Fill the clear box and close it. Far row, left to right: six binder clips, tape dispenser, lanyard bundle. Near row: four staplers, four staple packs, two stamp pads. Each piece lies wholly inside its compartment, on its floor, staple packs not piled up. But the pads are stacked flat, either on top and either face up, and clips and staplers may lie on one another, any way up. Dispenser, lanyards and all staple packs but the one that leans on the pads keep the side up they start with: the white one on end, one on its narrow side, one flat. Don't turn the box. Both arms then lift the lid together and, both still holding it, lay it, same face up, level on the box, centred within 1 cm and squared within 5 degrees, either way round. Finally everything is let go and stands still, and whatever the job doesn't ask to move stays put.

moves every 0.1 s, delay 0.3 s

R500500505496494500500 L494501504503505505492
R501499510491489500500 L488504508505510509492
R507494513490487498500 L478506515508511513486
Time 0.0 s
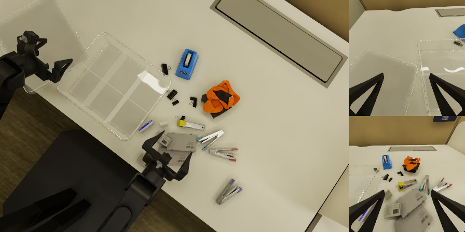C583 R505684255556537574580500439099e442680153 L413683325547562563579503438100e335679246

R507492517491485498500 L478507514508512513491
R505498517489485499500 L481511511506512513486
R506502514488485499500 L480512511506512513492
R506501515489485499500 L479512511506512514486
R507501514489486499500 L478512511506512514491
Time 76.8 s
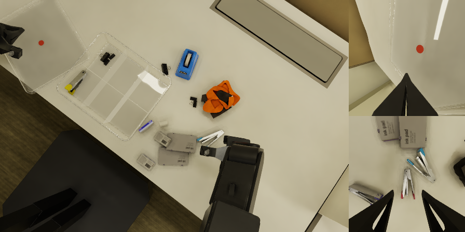C583 R542697245487599504516498599060e517601197 L375698350542571557457570443000e293637284

R499504498
R498504498
R498504498
R498504499
R499502500
R500501500
hold
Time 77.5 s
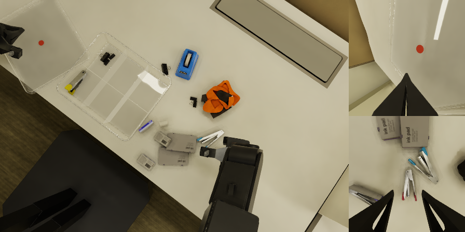C583 R542699244486599503517499599060e517602197 L375698350542571557457570443000e293637284

hold
R499507500500499500500
R498512500
R497514499
R498508499
R500505500
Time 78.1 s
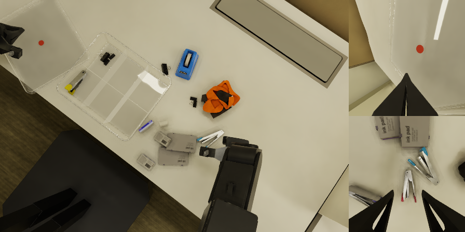C583 R542701245486599504516499599060e517603198 L375698350542571557457570443000e293637284

R500506501
R499508500
R498509501
R499507501
R500505500
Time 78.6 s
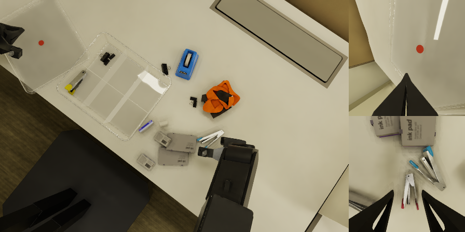C583 R541705244486599503516499599060e516606199 L375698350542571557457570443000e293637284

R500503500
hold
hold
hold
hold
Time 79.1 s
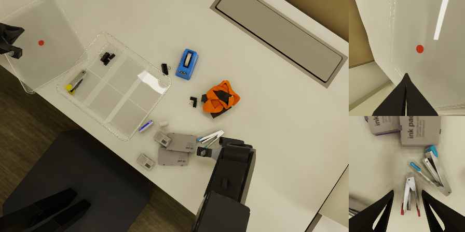C583 R541707244486599503516499599060e515608200 L375698350542571557457570443000e293637284

R499500500499500500460
R499500500499500500460
R500500501500500500462
R501500500500500500482
R501500499500500500490
R500500499500500500491
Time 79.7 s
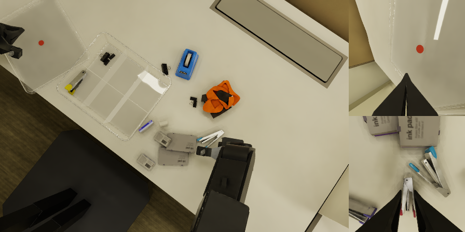C583 R540707245486599503515499599019e515608201 L375698350542571557457570443000e293637284

R500500499500500500492
hold
R500489499
R500478499
R497463503501501500490
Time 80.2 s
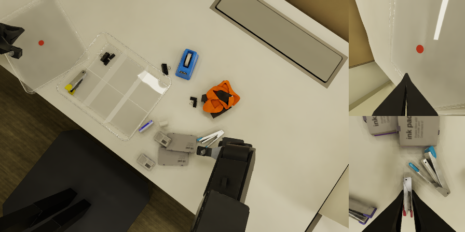C583 R541707245486599503516499599017e515607200 L375698350542571557457570443000e293637284

R498450511503502499490
R484458521504507500490
R471473527504511500490
R463484529504512502490
R460491525504513503490
